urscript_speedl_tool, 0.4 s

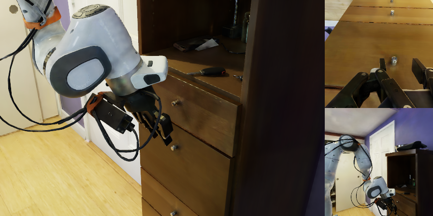R -3 438 698, 38 90 20, -62 8 78, 43. Camera 513, 0 46 89, 100 0 0

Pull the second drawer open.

speedl(in_tool([-0.004, 0.004, 0.054, 0.00, -0.01, 0.00]), a=5)
rq_move(127)
